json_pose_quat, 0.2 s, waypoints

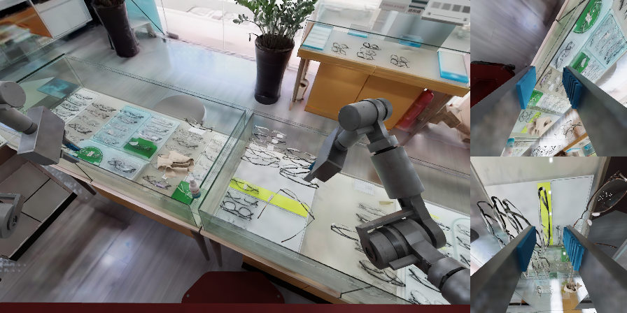R 447 -250 86, 8 19 -98, -88 47 1, 35. L 503 532 104, 22 -6 -97, 96 18 20, 35. Base. Head 0 55. Camera 60 0 704, 59 0 -81, 0 -100 1
{"right": {"position": [0.447, -0.250, 0.086], "rotation": [0.086, -0.512, 0.852, 0.060], "gripper": 0.035}, "left": {"position": [0.503, 0.532, 0.104], "rotation": [0.101, 0.640, 0.760, 0.049], "gripper": 0.035}, "base": [0.000, 0.000, 0.000], "head": [0.000, 0.958]}

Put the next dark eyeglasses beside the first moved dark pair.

{"right": {"position": [0.462, -0.240, 0.079], "rotation": [0.089, -0.511, 0.853, 0.059]}, "left": {"position": [0.503, 0.532, 0.103], "rotation": [0.095, 0.637, 0.763, 0.048]}, "base": [0.000, 0.000, 0.003], "head": [0.000, 0.954]}
